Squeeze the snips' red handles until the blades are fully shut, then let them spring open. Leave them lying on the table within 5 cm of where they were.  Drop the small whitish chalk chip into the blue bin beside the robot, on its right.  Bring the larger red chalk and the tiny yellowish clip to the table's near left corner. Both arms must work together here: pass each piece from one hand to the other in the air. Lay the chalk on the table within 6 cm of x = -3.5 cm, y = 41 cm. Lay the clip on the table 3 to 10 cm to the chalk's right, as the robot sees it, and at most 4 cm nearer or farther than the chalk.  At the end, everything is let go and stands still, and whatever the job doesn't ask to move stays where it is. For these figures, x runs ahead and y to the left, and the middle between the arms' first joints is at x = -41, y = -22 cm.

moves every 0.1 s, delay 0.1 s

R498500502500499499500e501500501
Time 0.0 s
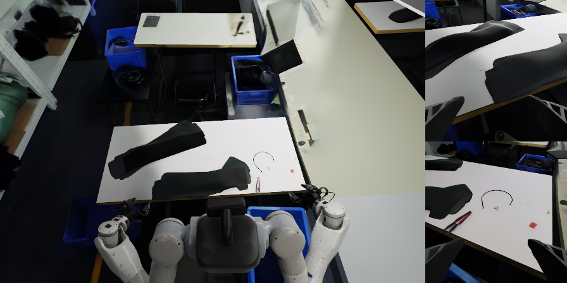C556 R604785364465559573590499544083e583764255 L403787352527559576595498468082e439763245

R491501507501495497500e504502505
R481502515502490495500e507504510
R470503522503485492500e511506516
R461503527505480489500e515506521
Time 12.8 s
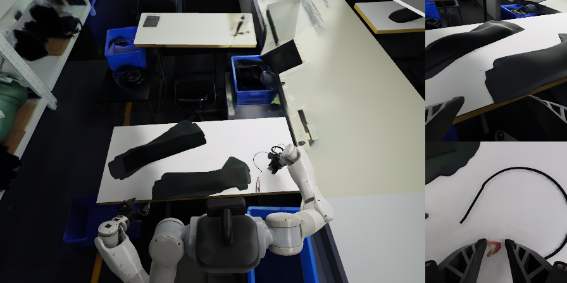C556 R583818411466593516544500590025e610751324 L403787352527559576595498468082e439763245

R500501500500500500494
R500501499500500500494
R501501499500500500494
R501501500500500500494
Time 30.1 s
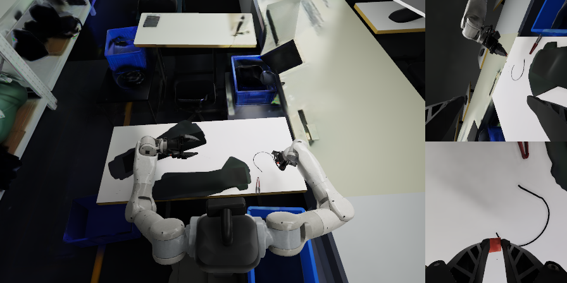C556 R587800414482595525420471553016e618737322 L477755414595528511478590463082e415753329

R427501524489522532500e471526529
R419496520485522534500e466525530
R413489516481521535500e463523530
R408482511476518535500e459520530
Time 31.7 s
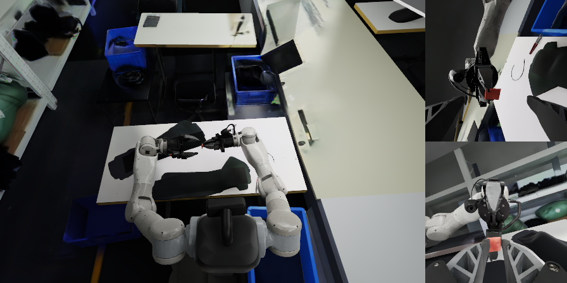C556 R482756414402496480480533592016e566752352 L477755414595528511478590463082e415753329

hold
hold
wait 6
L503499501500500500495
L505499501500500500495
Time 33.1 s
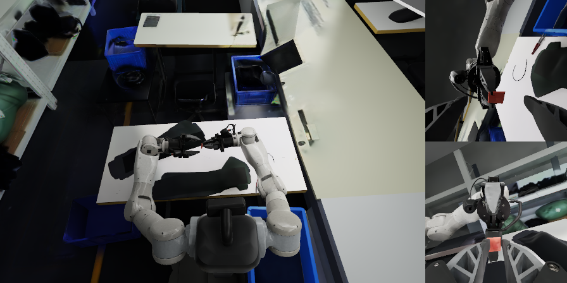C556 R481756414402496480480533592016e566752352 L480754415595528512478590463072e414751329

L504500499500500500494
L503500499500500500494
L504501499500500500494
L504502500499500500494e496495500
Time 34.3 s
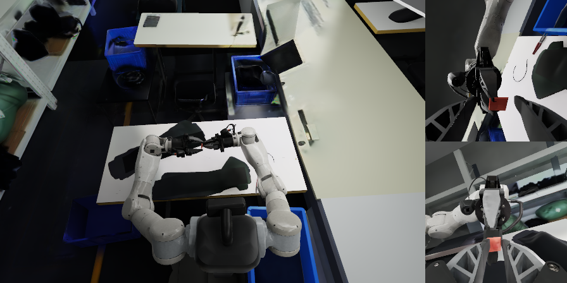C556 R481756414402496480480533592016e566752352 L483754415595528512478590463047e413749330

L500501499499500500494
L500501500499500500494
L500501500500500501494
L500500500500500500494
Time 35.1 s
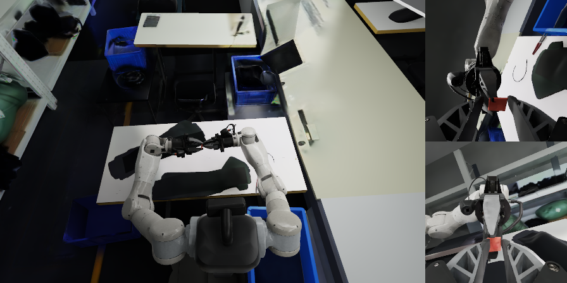C556 R481756414402496480480533592016e566752352 L483754415595528511478590463031e413749330

L500500500500500500494
L500500500500500500494
L500500500500500500494
L500500500500500500494
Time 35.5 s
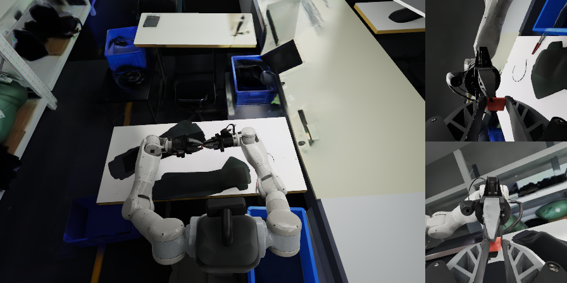C556 R482756414402496480480533592016e566752352 L483755415595529511477590463022e413749330

L500499500500500500494
L500499500500500500495
L500499500500500500495
L500499500500500500507
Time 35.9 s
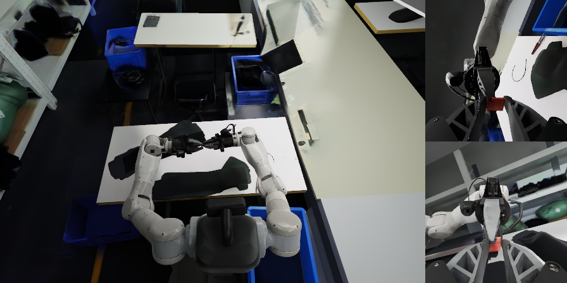C556 R482756414402496480480533592016e566752352 L483755415595529511477590463021e413749330

hold
hold
hold
R500500499500500500514
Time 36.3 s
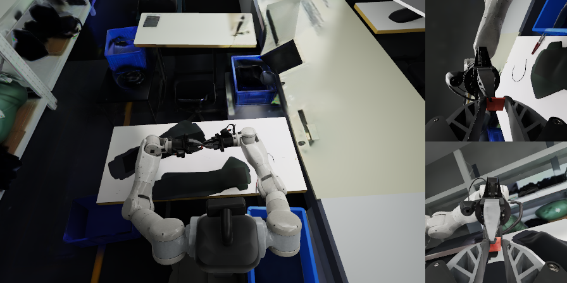C556 R482756414402496480480533592016e566752352 L483755415595529511477590463021e413749330

R500500499500500500514
R501500500500500500509
hold
hold
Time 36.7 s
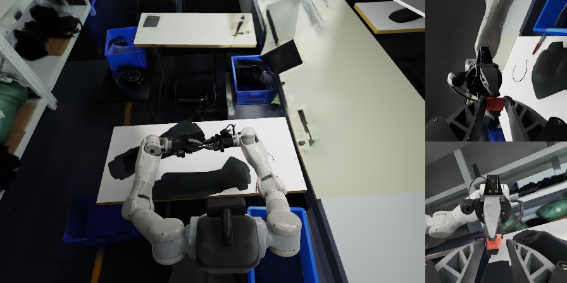C556 R481756414402496480480533592029e566752352 L483754415595528511478590463021e412748329

hold
R505488502501500500508 L488486499
R510477503501500500508 L475472497
R507481502501500501505 L481478499
R502493500 L495494500
L502501499
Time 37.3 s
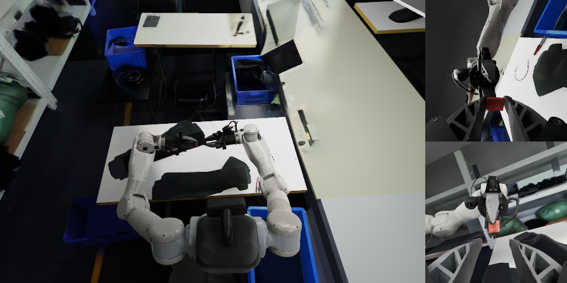C556 R484750415402497480480532592037e568751353 L477747414595528512478590463021e409745329

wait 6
L492512503498498503500e497498498
L467544509491491513500e490492494
L426583514483482527500e480484487
L382608506476474537500e474477480
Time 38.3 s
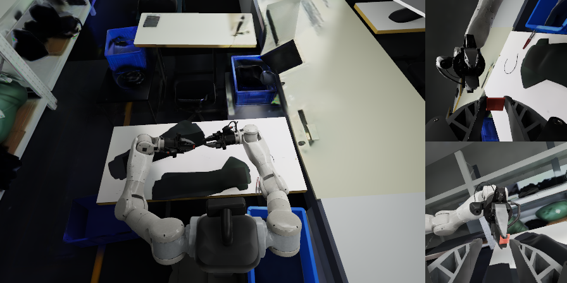C556 R484750415402496480480533592037e568752353 L468760416589543516469583453021e407743327

L418567499485483524500e484485487
L394565483484480527500e483484483
L340581459477472539500e478476475
L373554464484478528500e483481480
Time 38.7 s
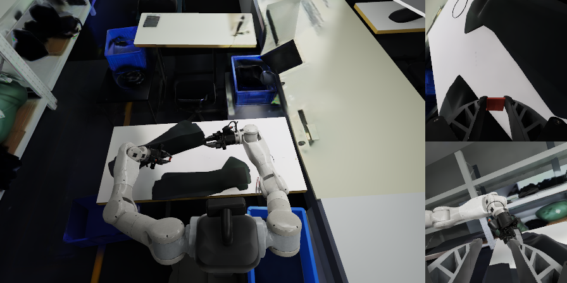C556 R484750415402496480480533592037e568752353 L411800409544588520460539417021e398735319

L382532451486480526500e487483481
L357530427482477533500e486481477
L390516441487482523500e489485482
L427502454491488515500e494490488
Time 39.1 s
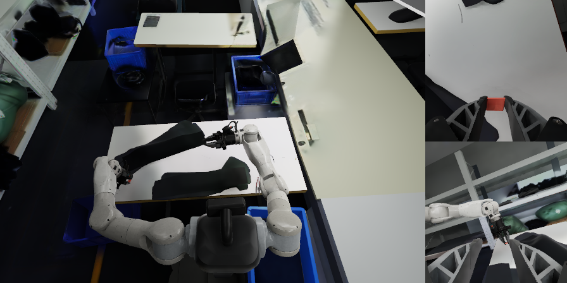C556 R484750415402496480480533592037e568752353 L364810386505600507476508403021e392727311

L443500462493491513500e496492491
L458498471496493509500e496493491
L494499496
hold
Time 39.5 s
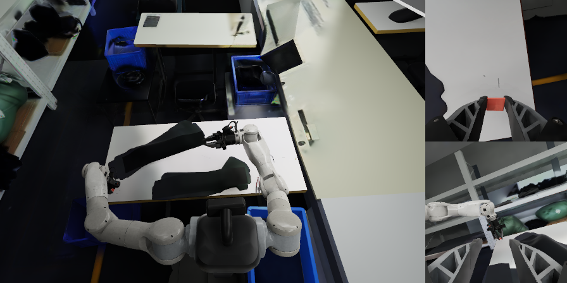C556 R484750415402496480480533592037e568752353 L350810376493600501483500401021e390725308

hold
hold
L499505500
L499511500
L500516499
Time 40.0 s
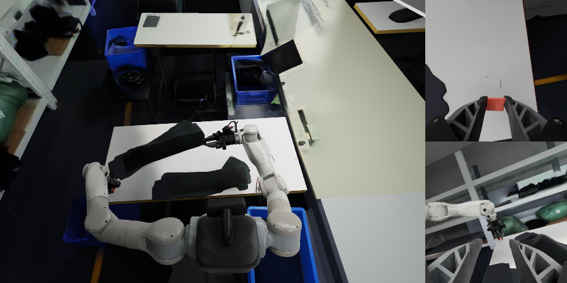C556 R484750415402496480480533592037e568752353 L350811377493600502483501401021e391725308

L499516498
L499515498
L499508498499500500514
L499503498499500500512
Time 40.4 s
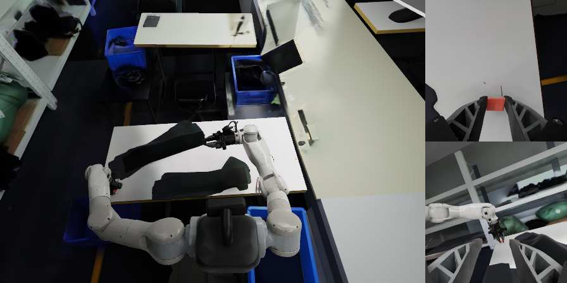C556 R484750415402496480480533592037e568752353 L350817377494600502483500402026e392727310

L499501499499500500507
hold
hold
hold
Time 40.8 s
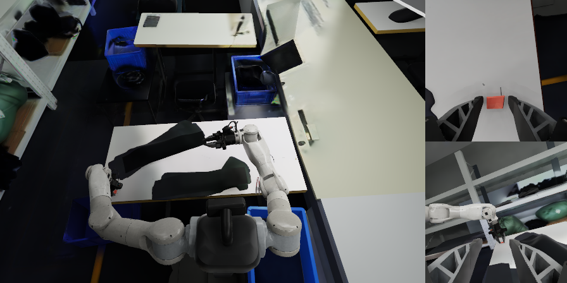C556 R484750415402496480480533592037e568752353 L350817377494600501483500402033e392727310

L499485499
L499470499
L500461502501500500507
L502463503501501500507
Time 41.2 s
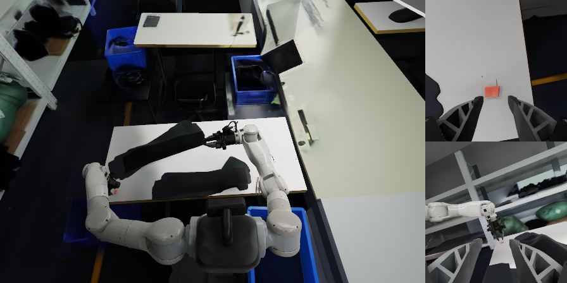C556 R484750415402496480480533592037e568752353 L349808375493600500483499401036e390725308

L502478503501501500505
L502493503
L502500502
hold
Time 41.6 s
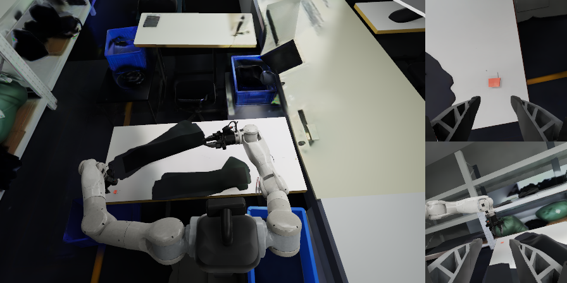C556 R484750415402496480480533592037e568752353 L349802376493600501482500402040e390722306

hold
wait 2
R500501502499501499500e501499500
R501503507498503497500e504497502
R503508515497505494500e509493503
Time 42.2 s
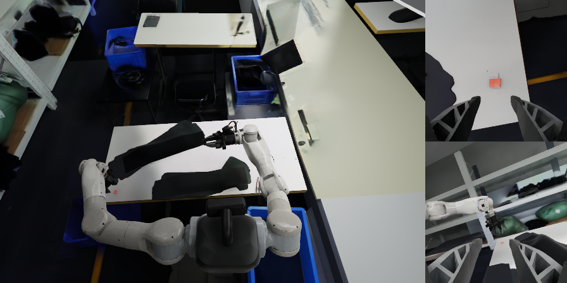C556 R484751416402497481482534592037e569751353 L350802376493600501482500402040e390722306

R506512522495508491500e513489505
R511519529493512488500e517486505
R518527534492514485500e521484505
R527535538490516482500e523480505
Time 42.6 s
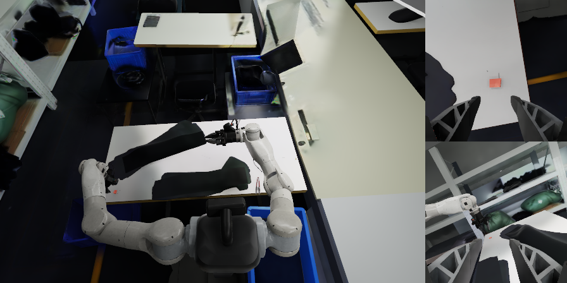C556 R487756425400508494498543590037e574747354 L350802376493600501482500402040e390722306

R540542541489520479500e526478504
R556550542488522476500e529478501
R572555538487523474500e528476500
R590557535487526473500e529475497
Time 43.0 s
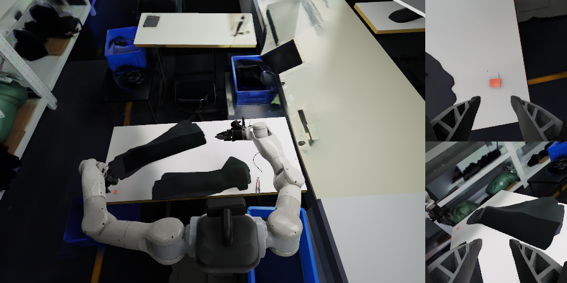C556 R508776444412542521543553574037e585737355 L350802376493600501482500402040e390722306

R608557527487527472500e531475494
R620554515485527472500e529476492
R629548503485527473500e527477491
R633540490485527474500e527478488
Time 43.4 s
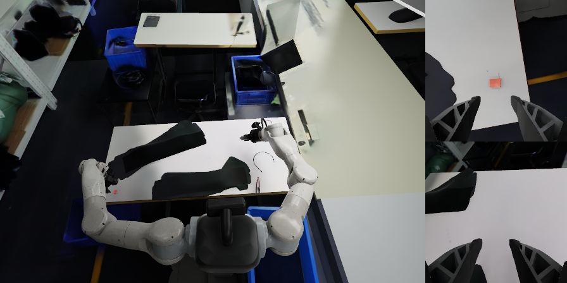C556 R554798451447576537583540538037e596728353 L350802376493600501482500402040e390722306

R632532477485525475500e525480487
R623523467486523478500e522482486
R611516462487521480500e520485487
R595511459487517483500e516488488
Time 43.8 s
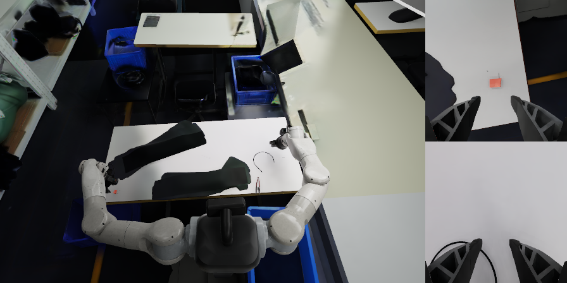C556 R604809439486594531599514500037e606721348 L350802376493600501482500402040e390722306

R574506463490514488500e512491490
R556502471493511491500e510492492
R533500481495506494500e506495495
R513499493498502498500e502498498
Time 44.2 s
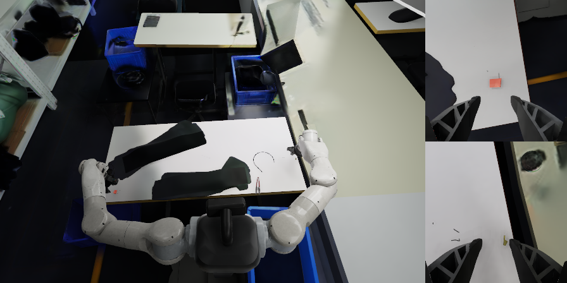C556 R626811427503598521599500485037e610718344 L350802376493600501482500402040e390722306

R505499498
R504499499
R503499499
R502499499
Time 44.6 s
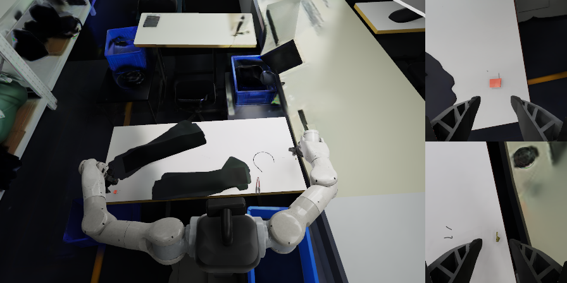C556 R627811427503598521599501484037e610718344 L350802376493600501482500402040e390722306

R503499499
hold
hold
hold
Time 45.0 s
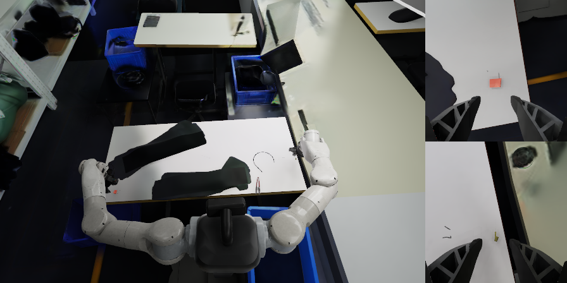C556 R627811427503598520599500484037e610719344 L350802376493600501482500402040e390722306

hold
R501506500500502500495
R502512501500504500495
R502516501500505500494
R502514501500505500494
R501513501500503499494
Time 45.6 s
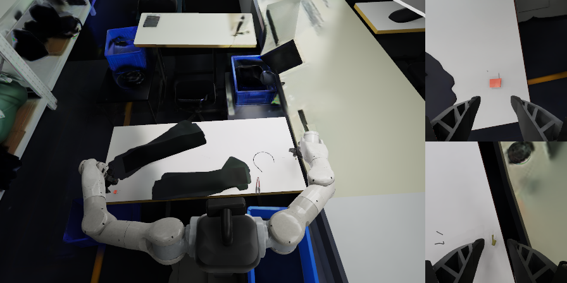C556 R629816427504598520597500478029e608721346 L350802376493600501482500402040e390722306

R500512502500501500494
R499508501500500500494e492502507
R501504500500500499494e495498505
R500501500499499499494
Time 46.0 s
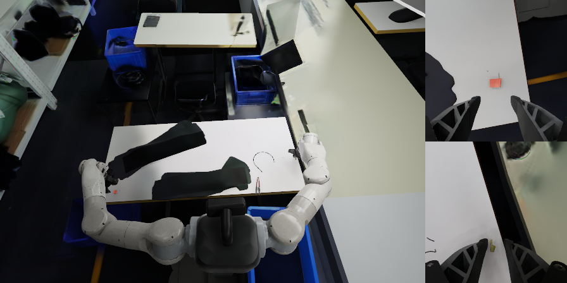C556 R629818428505598521597500476022e606722347 L350802376493600501482500402040e390722306

R498501500499499500494
R499501500500500500494
R499501499500500500494
R500501499500500500494
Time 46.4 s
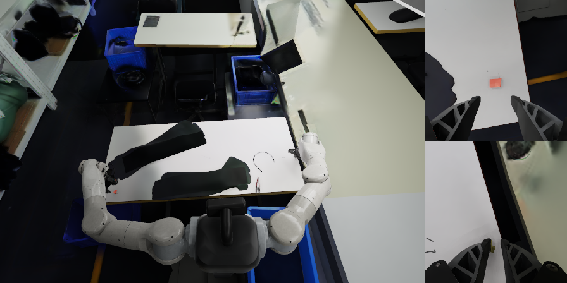C556 R628818428505598520597500477013e605722348 L350802376493600501482500402040e390722306

R500501499500500500495
R500501499500500500495
R500501499500500500495
R501501499499500500495
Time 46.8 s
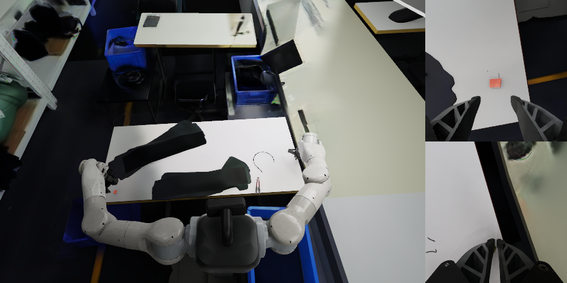C556 R628818428505598521597500477005e605722348 L350802376493600501482500402040e390722306

R501501499499500500495
R500501500500500500495
R499494500500500500507
R499487499
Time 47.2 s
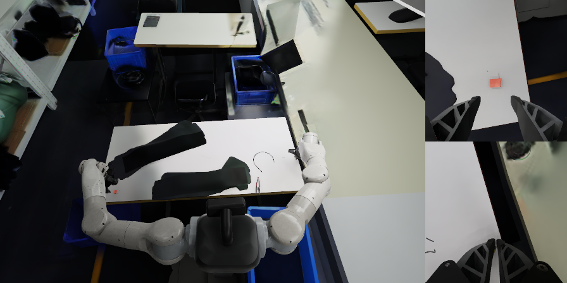C556 R629818427505598520597500477005e606721348 L350802376493600501482500402040e390722306

R492475501
R484469503
R485478505
R492491504
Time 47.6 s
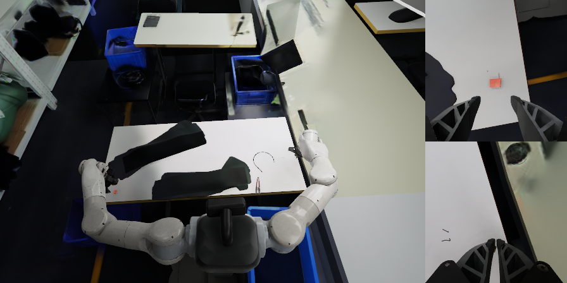C556 R625810427505598520597500477005e610716345 L350802376493600501482500402040e390722306

R499498501
R499498501
R499498502
R499497503
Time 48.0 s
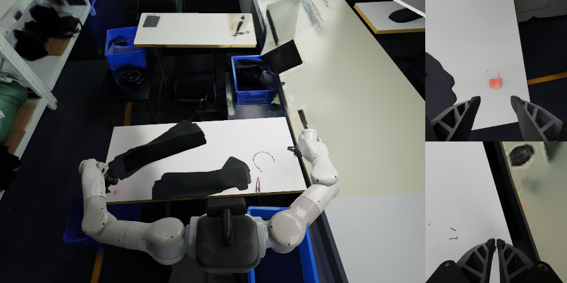C556 R625810427505598520597500477005e610716344 L350802376493600501482500402040e390722306

R499498502
R499499501
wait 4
L514501512503502497500e501501502
L554502542510510488500e503505510
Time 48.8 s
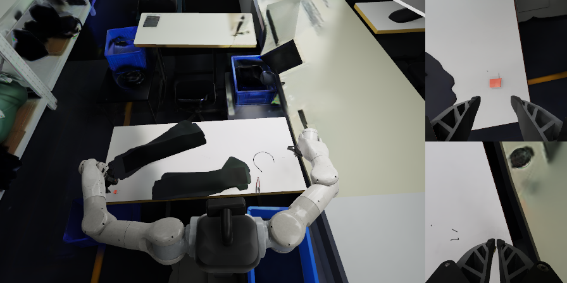C556 R625809427505598520597500477005e610716344 L351802378495600502482501402040e390723308

L609496578518522476500e508509521
L659478595525530466500e512512530
L604480556516519479500e508507519
L617463544516520476500e510506521
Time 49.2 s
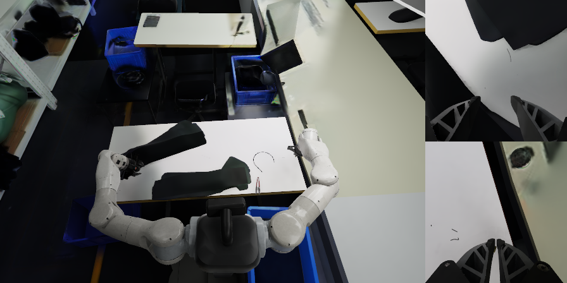C556 R625809427505598520597500477005e610716344 L399797408535591524460537416040e394726316

L663431545522528463500e515507530
L627446530516523473500e513506525
L604440507513520475500e512503520
L618418497514523467500e515502523
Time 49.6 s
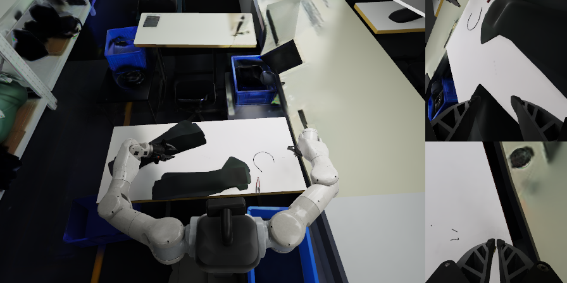C556 R625809427505598520597500477005e610716344 L449774420575561526462572442040e398728325

L590440494510518478500e512502519
L553457488506511485500e508500511
L541463488504509487500e506500508
L529477491503507493500e505501507
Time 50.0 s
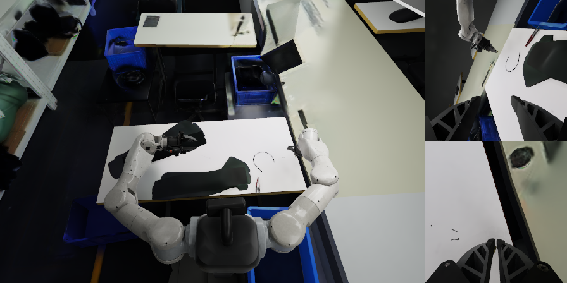C556 R625809427505598520597500477005e610716344 L482750416594532512475588460040e402729330

L504497498
hold
hold
hold
